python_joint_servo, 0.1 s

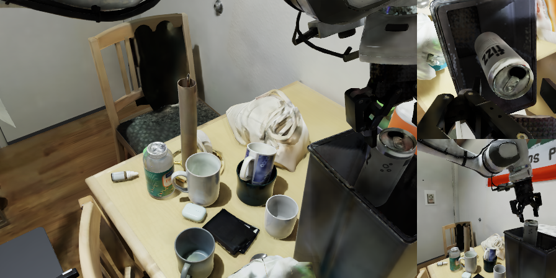R joints -15 17 -3 -84 -3 115 93, 676 -233 434, 22 -13 -97, 90 -35 25, 69. Camera 208 -417 782, 44 62 -65, 81 -58 0
arm.servo_j([-0.261, 0.293, -0.059, -1.458, -0.054, 2.002, 1.620])
arm.gripper.move(0.069)

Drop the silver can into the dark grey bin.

arm.servo_j([-0.266, 0.297, -0.058, -1.455, -0.030, 2.012, 1.593])
arm.gripper.move(0.085)
